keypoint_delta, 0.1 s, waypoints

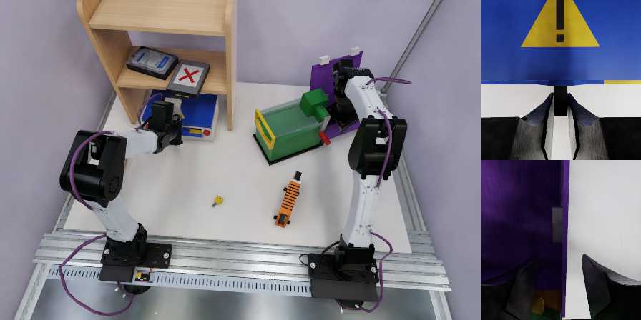R 367 785 632, 41 89 17, 41 -2 -91, 50. L -215 831 611, 7 67 74, 99 1 -11, 12. Camera 888, 2 85 52, 100 -2 0

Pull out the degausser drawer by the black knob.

R504484497505499497500499504 L500498501489498503513498500
